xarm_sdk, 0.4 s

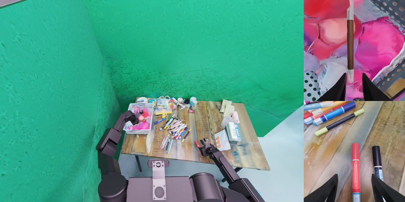R 378 -371 75, 67 21 -71, 31 -95 0, 51. L 614 175 117, 26 -21 -94, -82 -57 -10, 24. Camera -128 11 1171, 69 1 -73, -1 -100 -3
right.set_servo_cartesian([377.7, -370.9, 74.8, 179.7, -44.6, 18.0])
right.set_gripper_position(433)
left.set_servo_cartesian([613.7, 175.1, 116.9, -174.0, -18.3, -57.1])
left.set_gripper_position(201)

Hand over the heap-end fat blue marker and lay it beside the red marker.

right.set_servo_cartesian([377.6, -370.9, 74.8, 179.8, -44.5, 18.0])
right.set_gripper_position(441)
left.set_servo_cartesian([623.9, 115.6, 153.9, -164.3, -21.1, -63.4])
left.set_gripper_position(209)
